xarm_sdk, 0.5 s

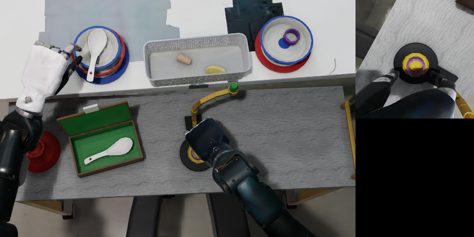R 404 -43 -66, -1 -1 -100, 81 58 -1, 54, tips -3 82 171, -4 155 178, -13 98 123, -34 102 116, -48 104 110. L 577 225 116, 59 -42 -69, 57 -40 72, 32, tips 3 119 133, 1 178 138, 10 127 91, 27 127 89, 49 130 87. Camera 172 20 1004, 28 -1 -96, -4 -100 0
right.set_servo_cartesian([404.0, -42.8, -65.5, -179.5, 0.2, 125.6])
right.set_gripper_position(482)
right.move_thumb(-3.1, 81.7, 170.5)
right.move_index(-3.9, 155.1, 178.2)
right.move_middle(-13.3, 97.9, 123.1)
right.move_ring(-33.6, 101.5, 116.1)
right.move_little(-48.0, 103.6, 109.9)
left.set_servo_cartesian([577.4, 225.0, 115.8, 133.9, 0.3, 54.9])
left.set_gripper_position(357)
left.move_thumb(2.6, 119.2, 133.1)
left.move_index(0.8, 178.3, 137.9)
left.move_middle(9.7, 127.0, 90.7)
left.move_ring(27.3, 127.2, 89.2)
left.move_little(48.8, 130.0, 87.0)

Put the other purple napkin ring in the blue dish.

right.set_servo_cartesian([405.7, -41.6, -93.1, -179.8, 0.0, 125.6])
right.set_gripper_position(468)
right.move_thumb(-3.1, 81.9, 170.5)
left.set_servo_cartesian([577.2, 225.2, 115.5, 133.9, 0.3, 54.9])
left.set_gripper_position(352)
left.move_thumb(2.6, 119.4, 133.0)
left.move_index(0.8, 178.0, 137.9)
